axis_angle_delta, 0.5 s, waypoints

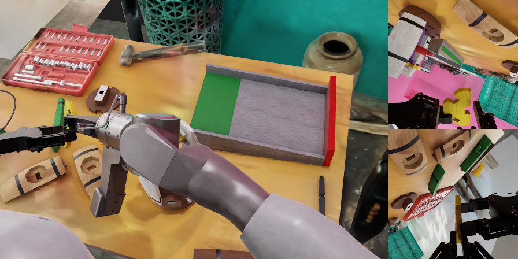R 421 146 184, 44 78 -44, -52 62 58, 8. L 401 170 165, 64 -63 -45, 47 78 -42, 55. Camera 12 -202 725, 60 17 -78, 19 -98 -8

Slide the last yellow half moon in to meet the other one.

right gripper: 0.0
left position: -0.7 0.8 0.5; rotation: 0.65 0.29 0.71 0.1; gripper: 5.9
